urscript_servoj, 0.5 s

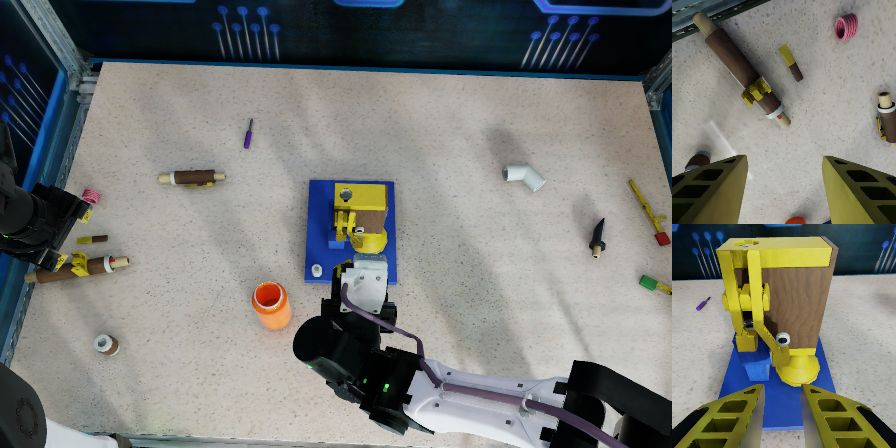R joints 66 106 51 16 61 35, 300 6 111, 95 0 -31, -1 -100 -1, 22. L joints 23 95 80 -63 5 -46, 322 424 139, 20 0 -98, 91 -37 18, 48. Camera 34 34 826, 43 1 -90, 4 -100 1
servoj([1.1537, 1.8461, 0.8967, 0.2837, 1.0638, 0.6149]) # right
rq_move(195) # right
servoj([0.3973, 1.6644, 1.3910, -1.1044, 0.0858, -0.8081]) # left
rq_move(124) # left

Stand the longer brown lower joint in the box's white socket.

rq_move(196) # right
servoj([0.5209, 1.8614, 1.4928, -1.1516, 0.0456, -1.1348]) # left
